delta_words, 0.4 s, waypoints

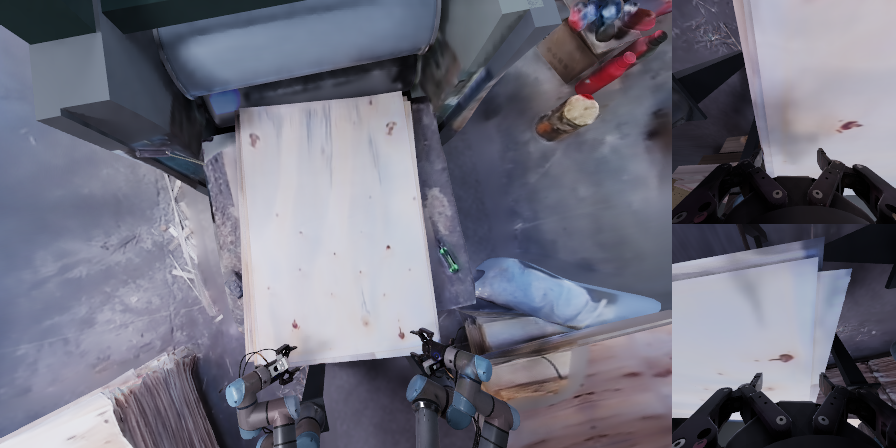R 337 1218 -406, -63 77 5, -3 3 -100, 88. L -170 1224 -472, 62 78 11, -13 -3 99, 88. Camera 1390, 0 99 10, 100 0 0

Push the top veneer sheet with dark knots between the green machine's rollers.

R left 7 down 20 near 4 tipaway 1 ccw 6 tipleft 1 L right 4 down 18 away 1 tipaway 1 cw 7 tipright 1
